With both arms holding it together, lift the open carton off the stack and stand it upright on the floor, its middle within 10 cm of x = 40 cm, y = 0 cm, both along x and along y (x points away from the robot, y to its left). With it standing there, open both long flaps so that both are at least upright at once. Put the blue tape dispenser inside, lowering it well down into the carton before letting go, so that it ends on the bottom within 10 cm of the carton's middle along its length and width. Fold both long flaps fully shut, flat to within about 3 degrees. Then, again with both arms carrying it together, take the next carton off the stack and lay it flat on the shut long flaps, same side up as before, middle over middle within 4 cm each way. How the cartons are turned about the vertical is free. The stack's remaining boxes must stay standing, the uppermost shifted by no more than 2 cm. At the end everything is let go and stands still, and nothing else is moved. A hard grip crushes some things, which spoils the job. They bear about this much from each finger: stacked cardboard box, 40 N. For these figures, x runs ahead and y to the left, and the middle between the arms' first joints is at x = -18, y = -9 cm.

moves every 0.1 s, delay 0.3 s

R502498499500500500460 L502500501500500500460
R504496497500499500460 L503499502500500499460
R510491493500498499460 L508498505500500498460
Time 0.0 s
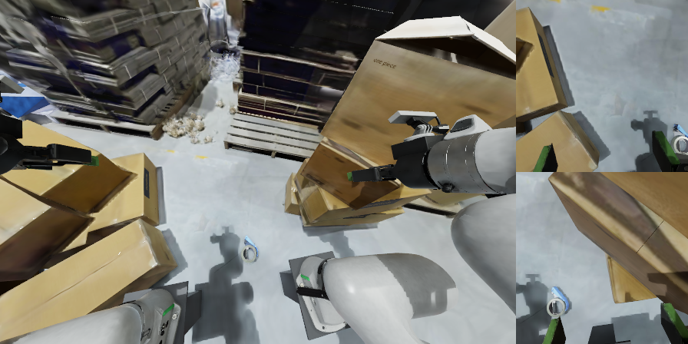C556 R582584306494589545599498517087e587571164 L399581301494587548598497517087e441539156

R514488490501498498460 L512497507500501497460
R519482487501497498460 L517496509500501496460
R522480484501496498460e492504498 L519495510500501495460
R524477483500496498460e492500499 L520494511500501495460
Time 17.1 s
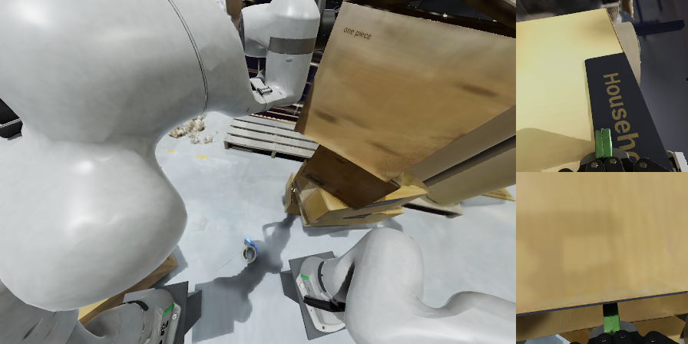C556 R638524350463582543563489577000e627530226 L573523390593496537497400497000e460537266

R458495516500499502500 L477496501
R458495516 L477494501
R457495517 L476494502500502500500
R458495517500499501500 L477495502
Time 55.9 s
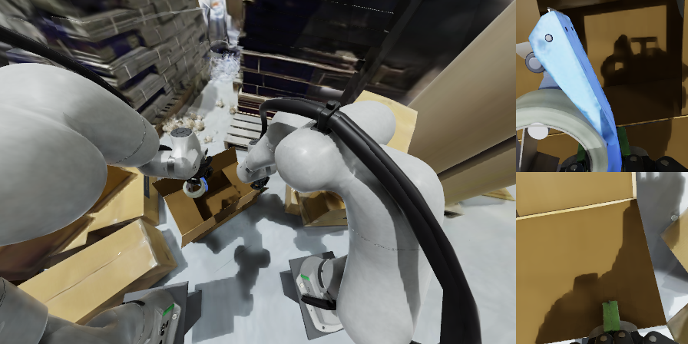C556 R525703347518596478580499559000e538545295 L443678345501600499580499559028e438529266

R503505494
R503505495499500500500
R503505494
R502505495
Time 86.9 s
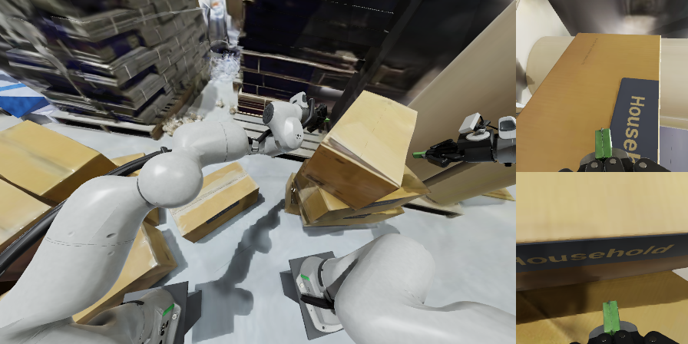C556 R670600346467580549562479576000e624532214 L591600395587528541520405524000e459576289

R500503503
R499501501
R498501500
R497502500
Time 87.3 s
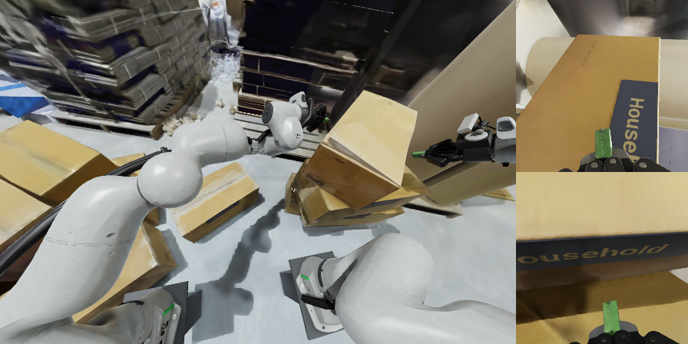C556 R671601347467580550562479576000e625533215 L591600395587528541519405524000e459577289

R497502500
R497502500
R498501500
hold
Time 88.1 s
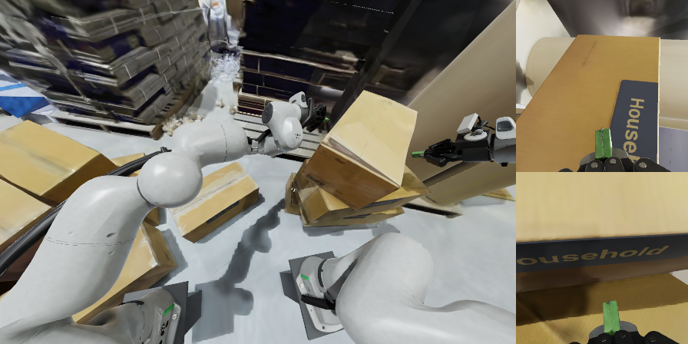C556 R670601347466580550562479576000e626533215 L591600395587528541519405524000e459577289

R489500506 L511499494
R486500508 L515499492
R484501509 L516499492
R486501507 L514498493
R488500506 L511499495
R490499506 L509499495
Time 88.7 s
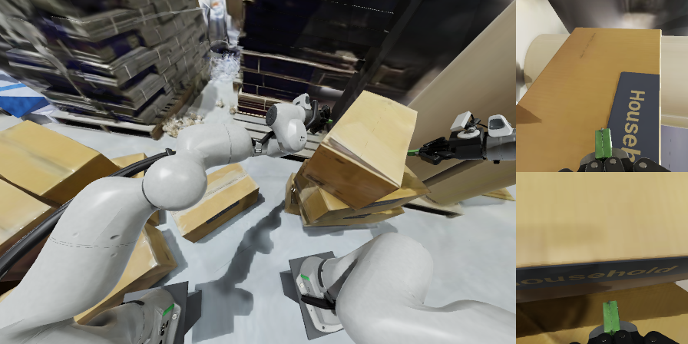C556 R665601350465579550561479576000e626533215 L595600392587528541519405524000e462577288

R492500506 L509500495
R492500505 L508499496
R494500504 L506499498
R494500503 L506499496
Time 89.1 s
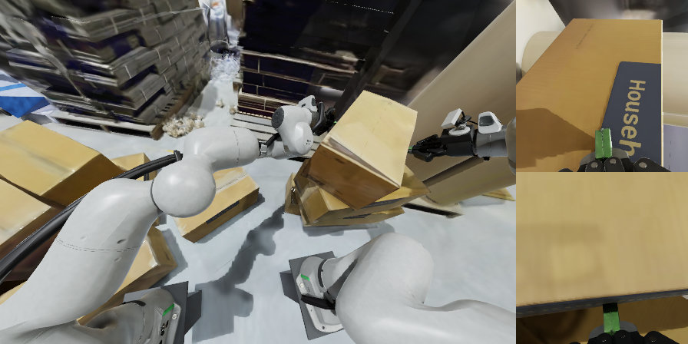C556 R660601353465579550561479576000e625532216 L600600390587528541519405524000e466577286

R494498502 L506496495
R494494502 L506493495
R494486502 L505485495
R494479503 L506479495
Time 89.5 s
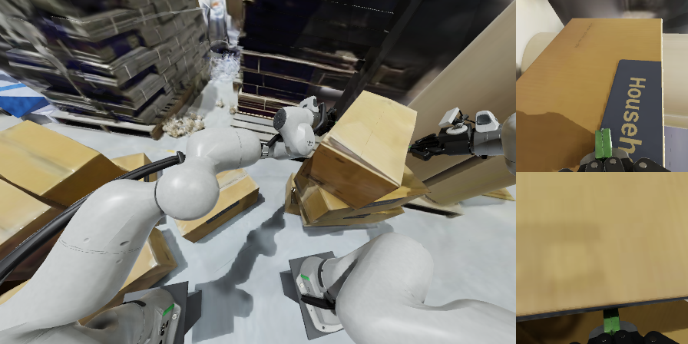C556 R660601354466580550562478576000e624531216 L601600390587528542519405524000e467577285

R495476503 L506476495
R494478502 L506478495
R494483502 L505484495
R494488502 L505489495
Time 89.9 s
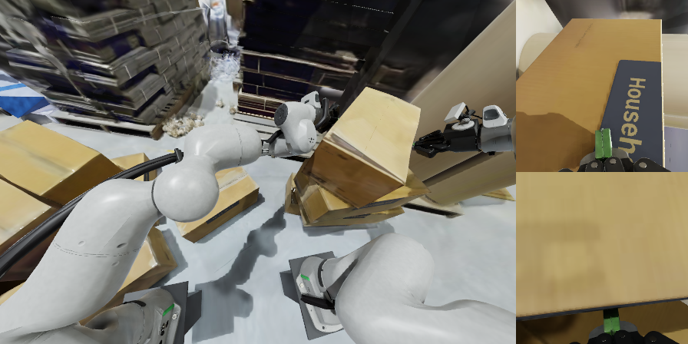C556 R660595354467580550562478576000e623530216 L601593390587528542519405524000e467575285

R495494503e502502499 L505494495
R495496503e502502498 L506496495
R495497503 L505497495
R494497503 L505497495
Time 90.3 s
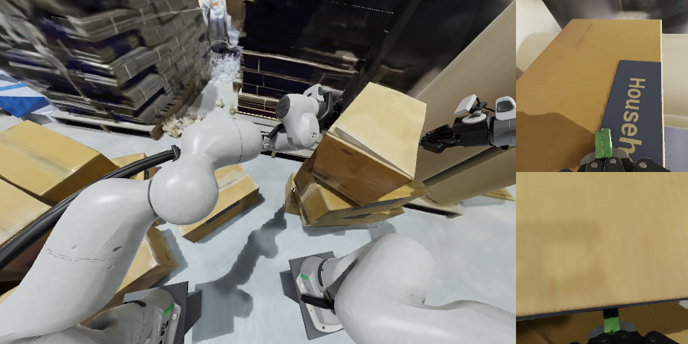C556 R660591353467580550562479576000e622530216 L601589390586528542519405524000e468572284

R495498503 L505497495
R495498503 L505497495
R495498503 L505497495
R495498503 L505497495
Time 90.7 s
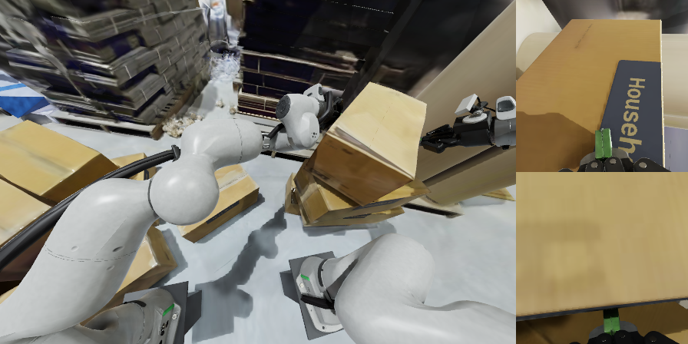C556 R660591353467580550562479576000e623530215 L601589390586528542519405524000e467572284

R495498503 L505497495
R495498503 L505497495
R495498503 L505497495
R495498503 L505497495
R495498503 L505497495
R493497504 L505497495
R492497504 L504497495
R486495506 L500495496499501499500
R481494507 L496493497
R474491509 L490490497499503500500
R471491509500500500500 L487489497499503500500
R465488511500501499500 L481487498499504500500
R461487512 L478487499499504500500
R459487512 L476487499498504500500
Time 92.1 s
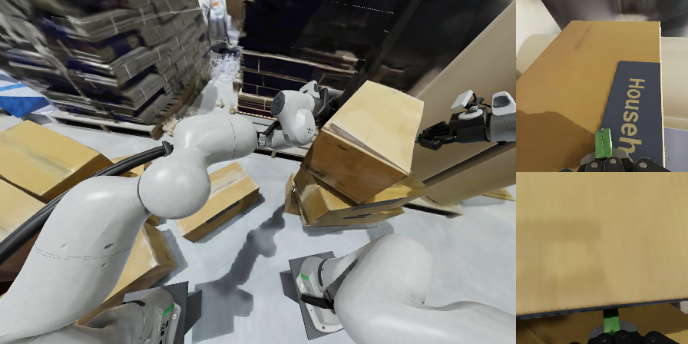C556 R654589355467580550562479576000e621529215 L595587392587528541519405524000e463570285

R460487512499500500500 L476486498498504500500
R461487512 L477486498498503500500
R460486512499501499500 L477487499498504500500
R460487511 L477487499498504500500
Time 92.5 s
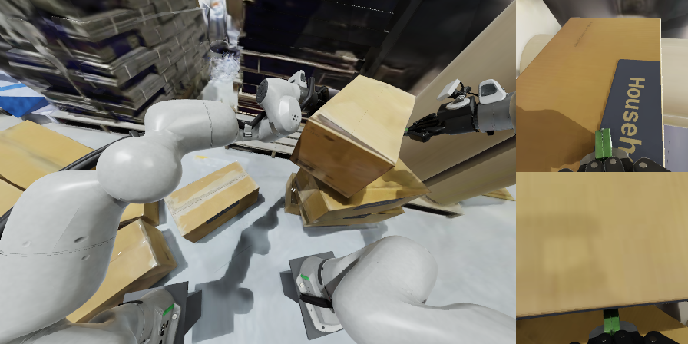C556 R642584359469581549562478576000e617527214 L583583396588529539520405525000e451564288

R460487511 L477487499498504500500
R460487512500500500500 L477487499498503500500
R461487512 L477486499498504500500
R460487512499501500500 L477487500498504500500
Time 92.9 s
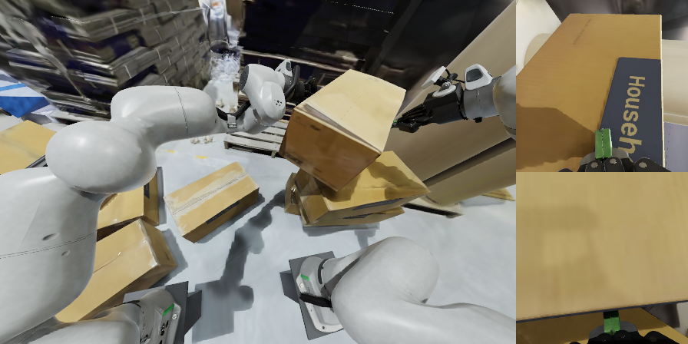C556 R628579362471583548562478575000e614525215 L570578399588530536521406526000e440560289

R460487512 L478488500498504500500
R460489510500501499500 L478490499498503500500
R460491509 L478492497498503500500
R459496506500501499500 L477496495498504500500
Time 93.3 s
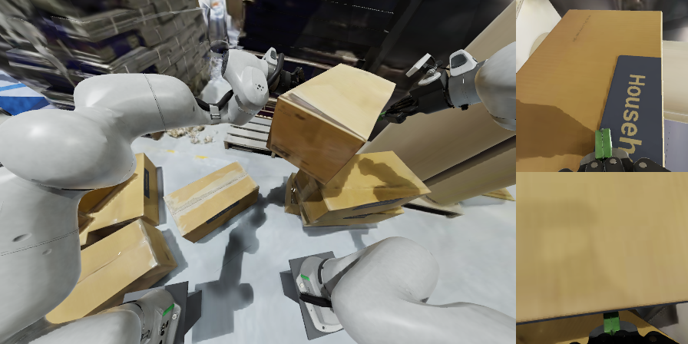C556 R615575366472584547562479575000e611523216 L556573403589531533522406528000e431557289

R459498505 L477498494499504500500
R459502503500502500500 L477502492499503500500
R459504502 L477504491499503500500
R459506500500502499500 L477506490498503500500
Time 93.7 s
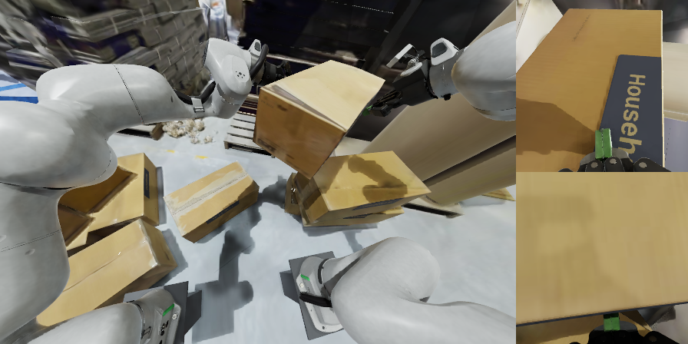C556 R599573368474585546562478575000e608521217 L541571405590532531523407528000e421555287

R458505501 L476505490498504500500
R458504500500502499500 L477506490499503500500
R459505501 L477506490499503500500
R459505501501502500500 L478506491498503500500
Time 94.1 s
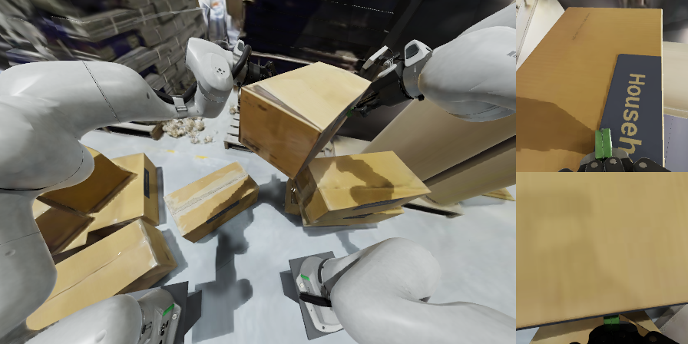C556 R585576367476586546564478574000e605520217 L528574405590533529524407529000e411554285

R459505501501502500500 L478506491498504500500
R458505501 L477506491498504500500
R459505501500502499500 L477506491499503500500
R459505501 L477507491499503500500
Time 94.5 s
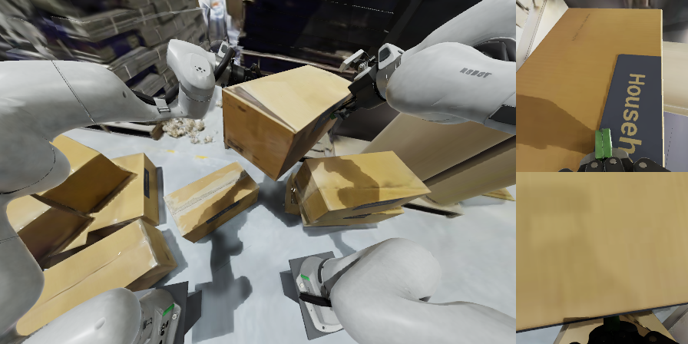C556 R573579366478586545565479573000e602519217 L516577405590534528525408529000e404553283

R458505501500502499500 L478506491498503500500
R459505501 L478507491498504500500
R458505502 L477506491498504500500
R458504502501501500500 L477506491498504499500
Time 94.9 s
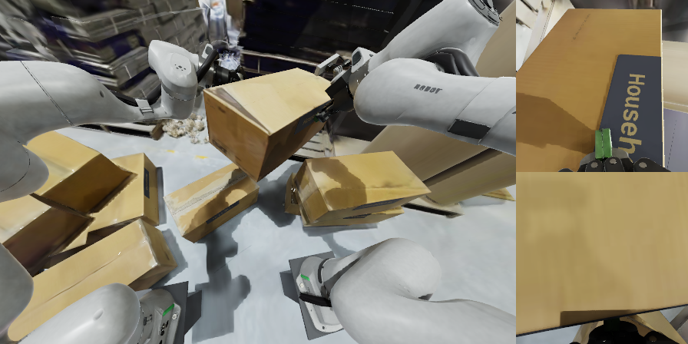C556 R559582364481588544566478572000e599518219 L502580404590535527527408530000e396553280

R458504501501502500500 L477507491499503499500
R458504502501502500500 L478507492499503500500
R459504502501502500500 L478506492498503500500
R459504502 L478506492498504500500
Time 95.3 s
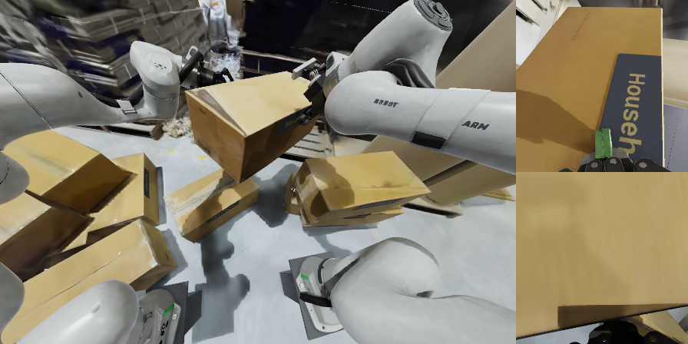C556 R543586363483589543567478571000e594516223 L487583404590536524528409530000e389554276

R458503502501501500500 L477507492498504500500
R460505501501502500500 L479510491498504500500
R461507501 L481511491498504500500
R463511499501501500500 L484514489498503500500
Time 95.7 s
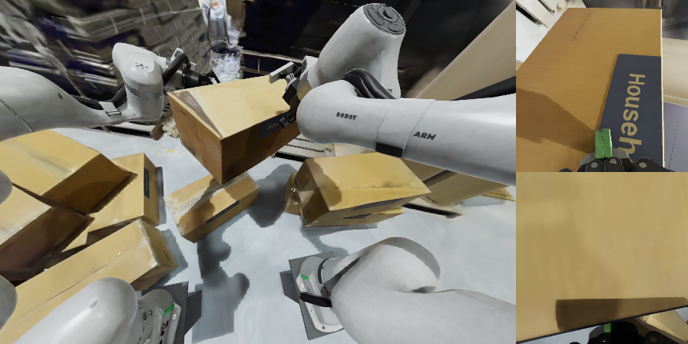C556 R530589362485589543568478570000e590514226 L475586403590537523529409530000e385555274

R466513498 L486517488498503500500
R468517496502502501500 L488521485498503500500
R469519495502502501500 L489523483498504500500
R471522493 L491525482498504500500
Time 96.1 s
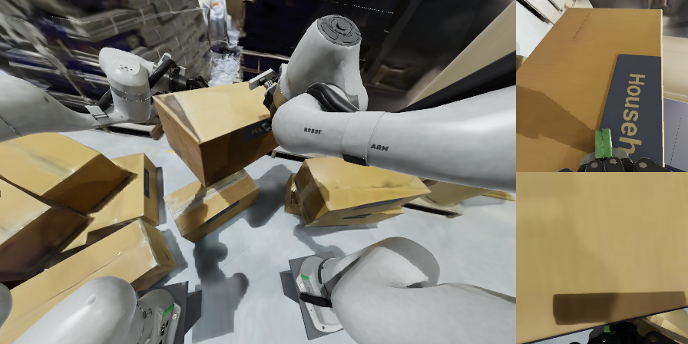C556 R518594359487590542569478569000e585513231 L463591402590538521531410530000e381556271

R472520494502501502500 L492525483498504500500
R472520494502502502500 L492525483497504501500
R472521493 L492526482497504501500
R471521494 L491526482498503501500
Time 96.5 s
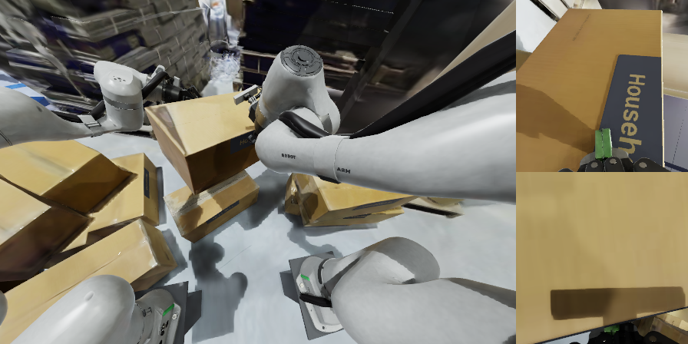C556 R509604355489590541571478567000e581512234 L455601399590539520532410530000e376558269

R472521495502501501500 L491526482498503500500
R472521494 L491526482498503500500
R471520494502501502500 L491526483498504500500
R471520494502501502500 L491525482498504500500
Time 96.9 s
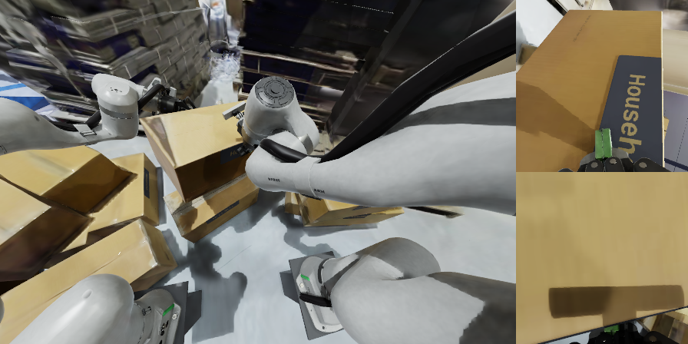C556 R499616349491591541572478565000e575512239 L446613394590541518534411531000e373560266

R471520494502501502500 L491526482497504501500
R471520495501501502500 L491526482497503501500
R471520495501501502500 L490525482498503500500
R471520495501501501500 L490526482498504500500
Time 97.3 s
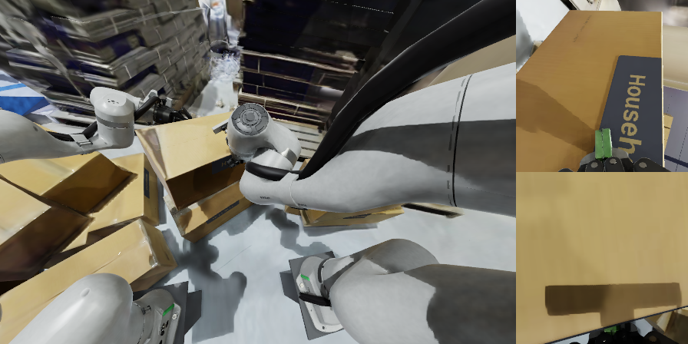C556 R492626344492591541573477564000e570512245 L440623390589542516536412531000e370563265

R470520494501501502500 L490527481497504500500
R471520495501501502500 L491526482497504501500
R472520496502501502500 L491525483498504500500
R473521496502501501500 L492527483498503500500
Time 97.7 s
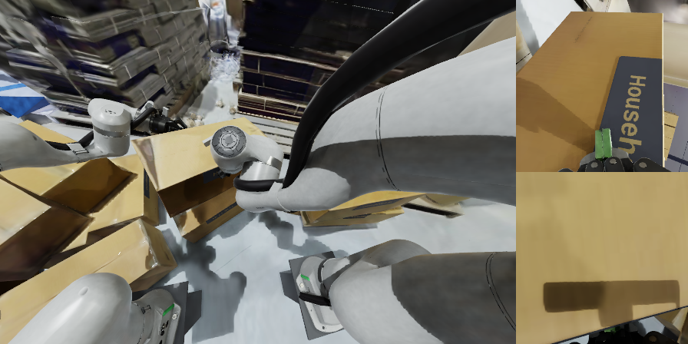C556 R484637339494591541575477562000e564514253 L432633386589544515538413532000e367565263

R475521498 L493528484497503500500
R479523500501501502500 L498530486497503500500
R482524503 L500530488498503500500
R486527505 L504534490498503500500
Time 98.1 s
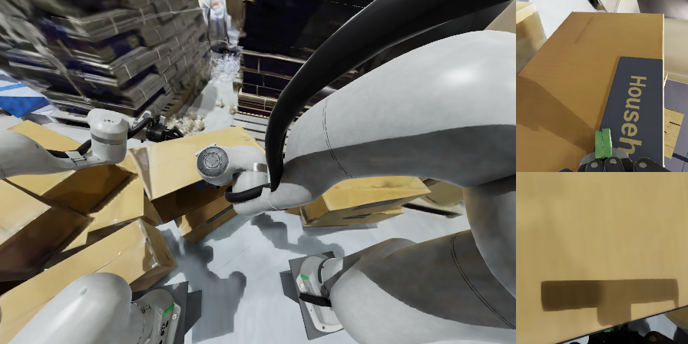C556 R476648334495591541576477561000e558517262 L425644382588545513539414532000e365569262

R487528507 L505535491497503500500
R489529508 L507536493497503500500
R490526509 L508533494497503500500
R490514509 L508521493498502500500
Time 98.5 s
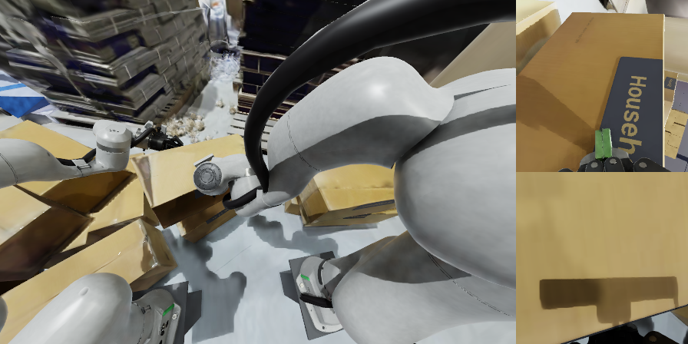C556 R473661332496591541577477560000e551522271 L422657380588546512541415532000e365574264

R490509508e495510514 L507516492498502500500
R490508508e496509513 L507515491498503500500
R492512508 L508519490497503500500
R491508509 L509515493498502499500
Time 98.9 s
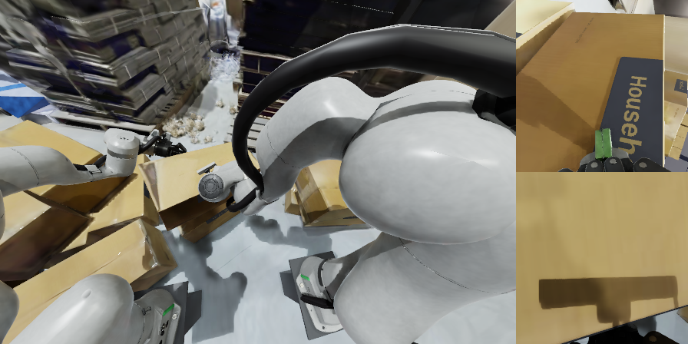C556 R472672332495591541577477560000e546528279 L422668381587548512542415533000e366580267

R492503509 L509511492498503499500
R492503509 L509509491498503499500
R492504509 L508510491497503499500
R492504509 L509509491497503499500
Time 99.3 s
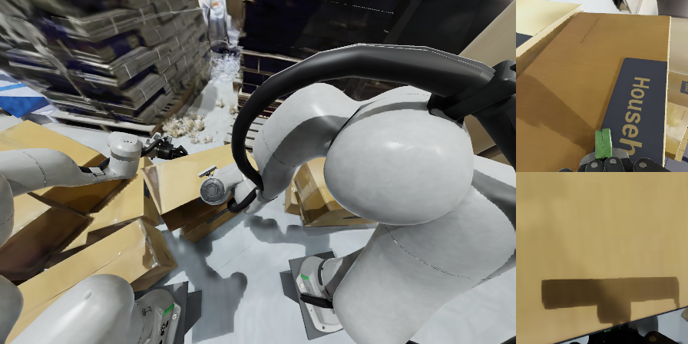C556 R472677332495591541577477560000e544531282 L422674381587548512542416533000e366583269

R493502509 L509508491498503499500
R492502509 L509507491498503499500
R492502509 L508507491498502500500
R492500510 L508506492497502500500
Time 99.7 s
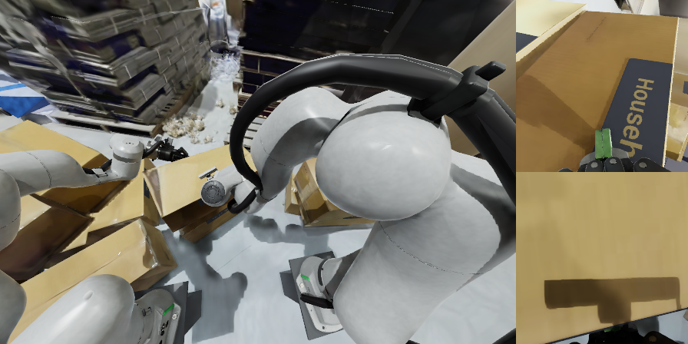C556 R472680331495591541577477560000e543532283 L422677381587548512542416533000e367584269

R493498510 L509503492498503499500
R493496509 L509501491498503499500
R492495508 L508501491498503499500
R491495508 L508501491497502499500
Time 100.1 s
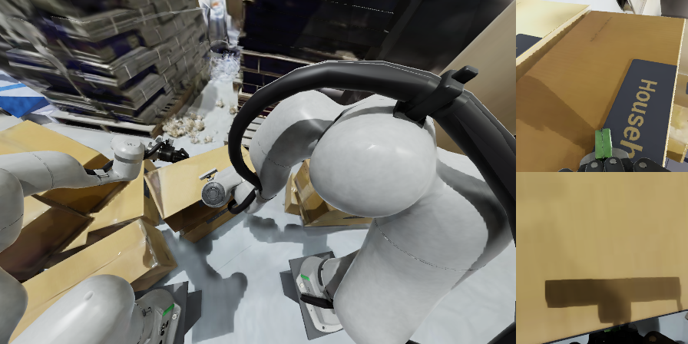C556 R472682332495591541577477560000e542533284 L422679381586549512543416533000e367585270

R491495508 L508501491497502499500
R491495508 L508501491498502499500
R491495508 L508501491498503499500
R491495508 L508501491498503499500
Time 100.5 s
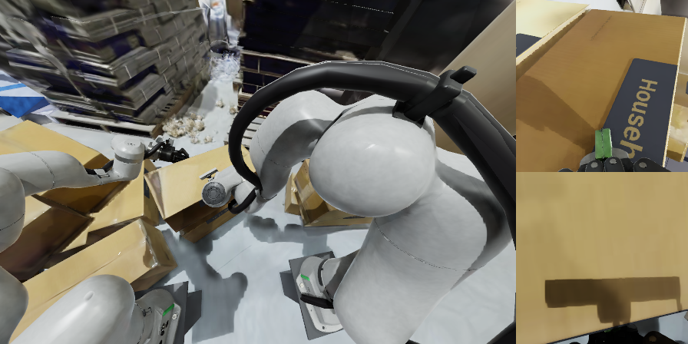C556 R472682332495591541577477560000e542533284 L422679381587549511543416534000e367585270

R491495508 L508501491498503499500
R491495508 L508501491498502499500
R491495508 L508501490498502499500
R491495508 L508501490498502499500
R491495508 L508501490498503499500
R491495508 L508500491498503499500
R491495508 L508500491498503499500
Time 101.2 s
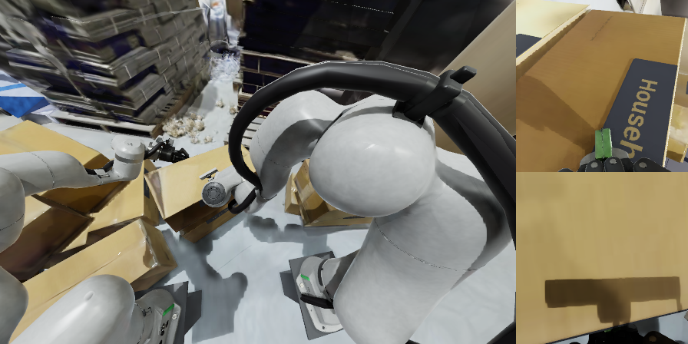C556 R472682332495591541577477560000e542533284 L422679381586549512543416534000e367585270

R491497508 L508502491498503497500
R491499508 L508504491499503496500
R491503508 L508508491501502494500
R491505508 L508510491503502493500
R490505508 L507510491503502493500
R490504508 L507509491502503494500
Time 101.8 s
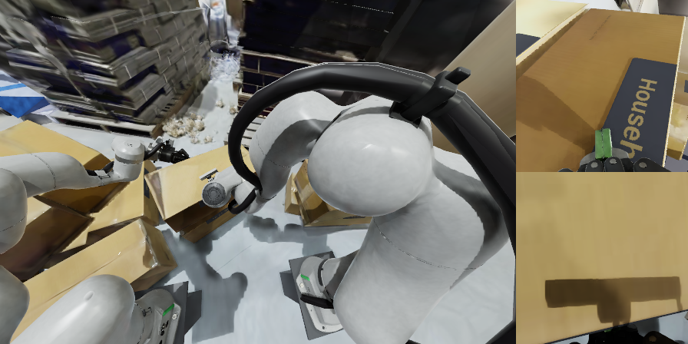C556 R472683332495591541577477560000e542534285 L422680381588547512541415532000e367587270

R490500509 L508504492500503496500
R491500509 L509503492499503498500
R491501509 L508505492498503499500
R491501508 L508506491498503499500
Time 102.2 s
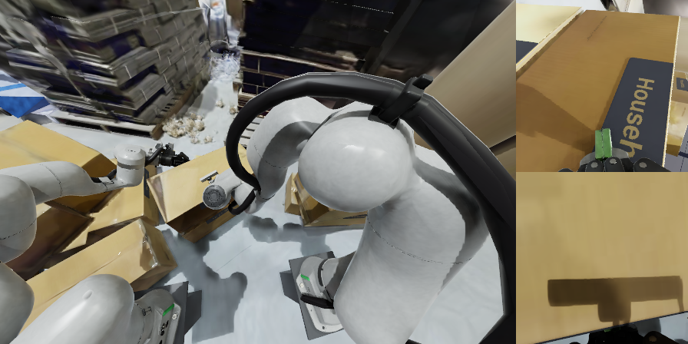C556 R472687331495591540576477560000e540536286 L422684380591540515535410527000e365593269

R491502509 L508507491498503499500
R491502509 L508507491498503499500e504498505
R491500509 L508506491498503499500e505496505
R492500509 L509505491498503498500
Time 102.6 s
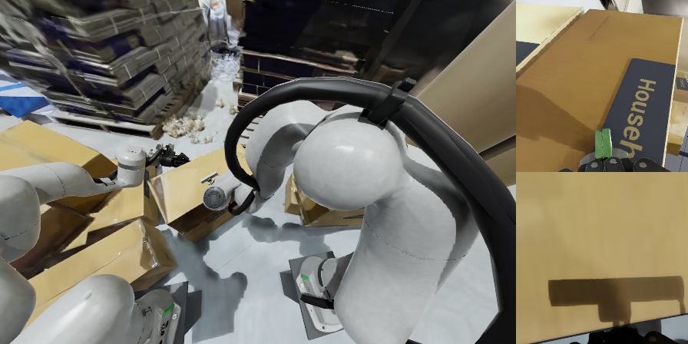C556 R472689331495591540577478560000e539537287 L422685380591539515535410527000e366595269

R493500508 L510503490498503499500
R493500508 L510503490498503499500
R493500508 L510503490498503499500
R493500508 L510502490498503499500
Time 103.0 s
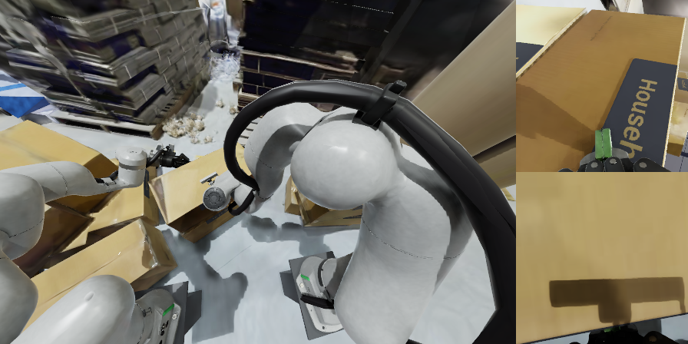C556 R471689331495591541577478560000e538538288 L421687381591539515535410527000e367595270

R493500507 L510502490498503499500
R493500507 L510502490498503499500
R493500507 L510502490498503499500
R493500507 L510502490498503499500
R493500507 L510502490498503499500
R493500507 L510502490498503499500
R493500507 L510502490498503499500
R493500507 L510502490498503499500
R493500507 L510502490498503499500
R493500507 L510502490498503499500
R496500504501500500540 L507502493498503499540
R499500501501500500540 L505502496498503499540
R505500494501500501540 L498502503498503499540
R509501483500500501540 L491503509498502499540
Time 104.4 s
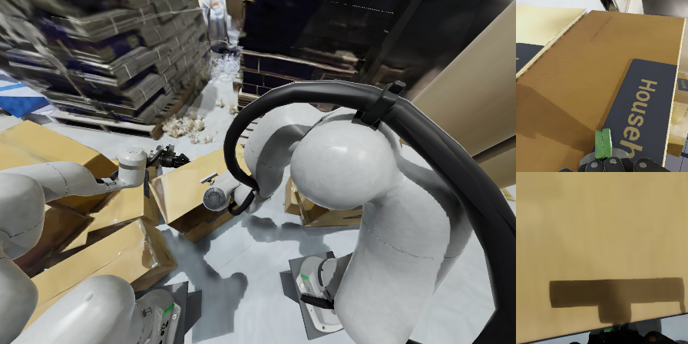C556 R471689331495591541577477560001e538538287 L421687381591540515535410527002e367595271

R516494480500500500540 L485498516498501500540
R517487483500500500540 L483492517499501501540e515503515
R511471488500500501540 L489476511499501501540e509486509
R508462490500500500536 L493463508499500501540
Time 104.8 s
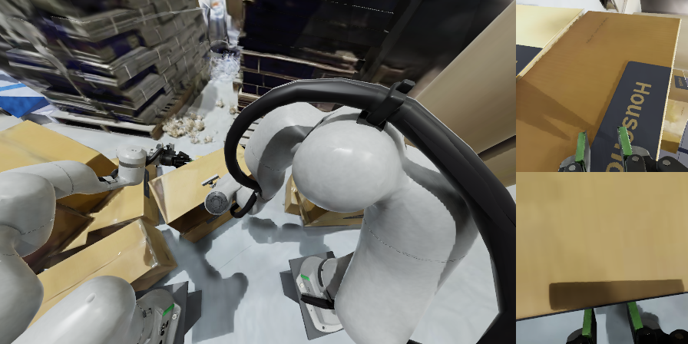C556 R474689328494591542577477560037e539536286 L420687384592538513533410527035e370597273

R505453494500500500526 L495454503499500501531
R506452493499500499516 L494453501499500500522
R506455493499500499507 L496456500498500500514
R505456494 L497458501498500500505
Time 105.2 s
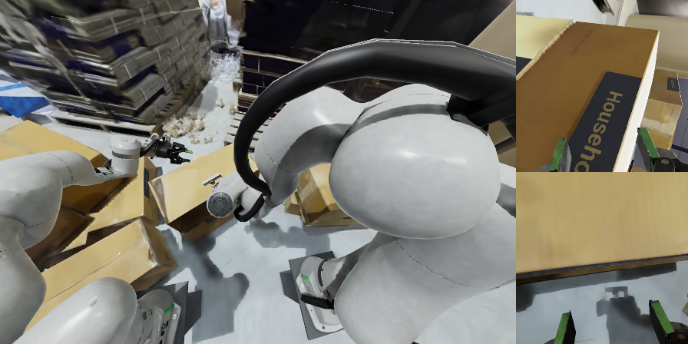C556 R477677324494590543577477560076e546527277 L416675389591538512534410527070e372592276

R504468494 L498469501
R504480496 L497480500
R503494498 L498495499
hold
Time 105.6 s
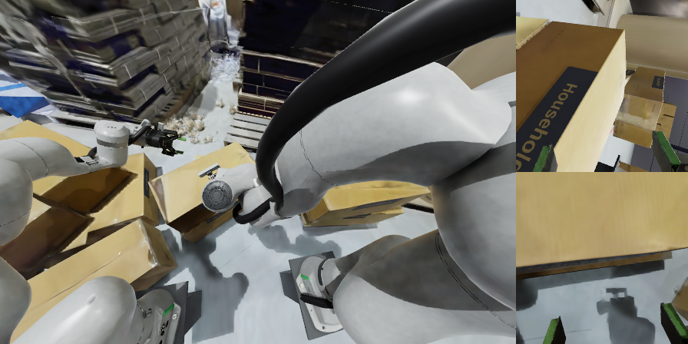C556 R479658322494590543576477560087e555518264 L414656390592538512534410527088e371582273

R501502499
hold
hold
hold
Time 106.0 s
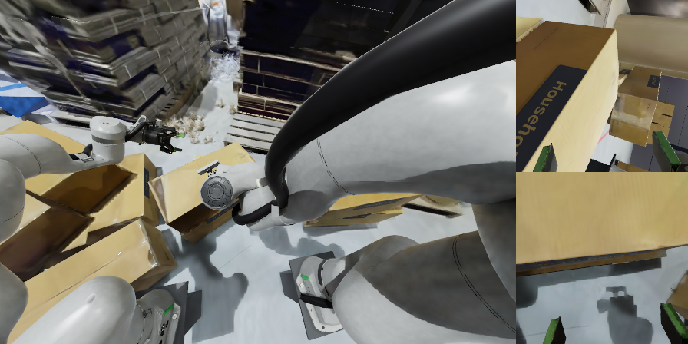C556 R479654322494590542576477560087e558516259 L414652390592538512534410527088e371580273

hold
hold
hold
hold
